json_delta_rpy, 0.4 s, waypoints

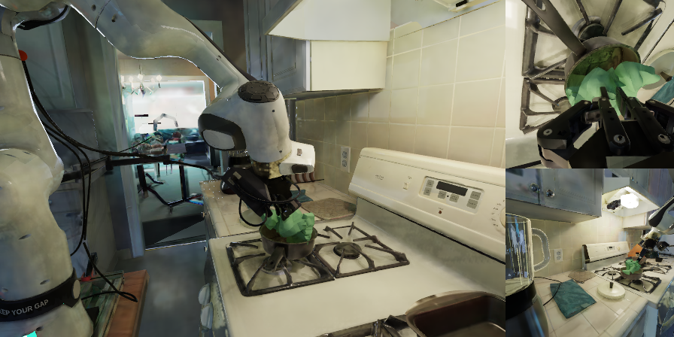R 512 74 142, 28 45 -85, -37 86 34, 12. Camera 288 -536 402, 24 95 -21, 97 -25 -5

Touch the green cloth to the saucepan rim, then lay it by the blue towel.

{"arm": {"position": {"x": 5.4, "y": 22.0, "z": 71.5}, "rotation": {"roll": 0.0, "pitch": 0.0, "yaw": 0.1}, "grip": 0.00}}
